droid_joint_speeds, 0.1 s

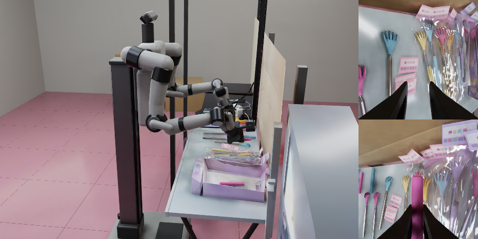R joints 13 10 12 -121 54 78 6, 500 -137 139, 51 54 -66, 5 -79 -61, 12. L joints 11 26 7 -120 64 76 3, 467 136 129, 38 -61 -69, -16 -78 60, 25. Torso joints 685. Base. Camera 371 -1763 828, -10 93 -34, 99 11 0

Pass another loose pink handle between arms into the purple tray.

[0.00, 0.02, 0.05, 0.00, 0.00, 0.08, 0.00, 0.92, -0.03, 0.12, 0.01, 0.03, -0.07, 0.01, 0.00, 0.71, 0.000, 0.000, 0.000, 0.00]
